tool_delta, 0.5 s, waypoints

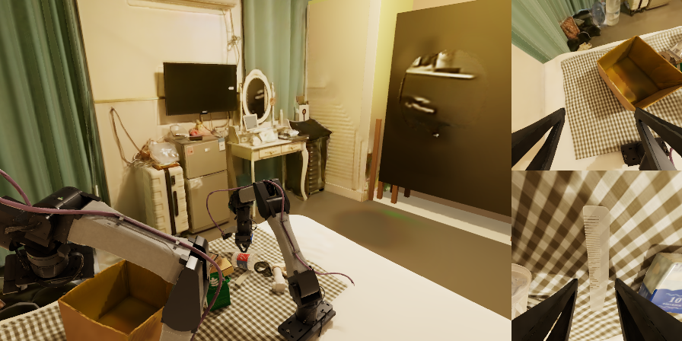R -49 748 1159, 1 100 -1, 6 1 100, 48. L -414 410 530, -40 76 51, 86 13 49, 90. Camera 772, 0 32 95, 100 0 0

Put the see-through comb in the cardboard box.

R501501508500500500499 L500500500
